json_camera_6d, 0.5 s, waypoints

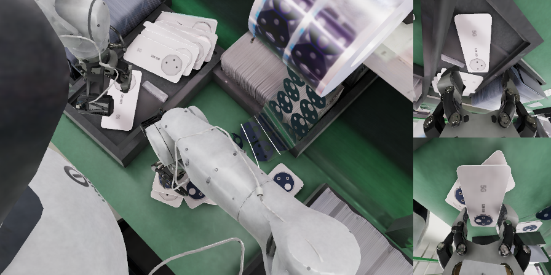R -45 78 951, 0 33 94, 86 -48 16, 71. L -227 -132 948, 0 32 95, -99 -11 4, 82. Camera 965, 0 -32 -95
{"right": {"position": [-0.045, 0.078, 0.951], "rotation": [-0.508, -0.813, 0.284, 0.861, -0.481, 0.163], "gripper": 0.071}, "left": {"position": [-0.227, -0.132, 0.948], "rotation": [-0.114, 0.941, -0.318, -0.993, -0.108, 0.037], "gripper": 0.082}}

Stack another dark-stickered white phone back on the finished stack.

{"right": {"position": [0.022, 0.088, 0.926], "rotation": [-0.948, -0.302, 0.102, 0.318, -0.900, 0.297], "gripper": 0.064}, "left": {"position": [-0.227, -0.132, 0.948], "rotation": [-0.114, 0.941, -0.319, -0.994, -0.107, 0.037], "gripper": 0.082}}
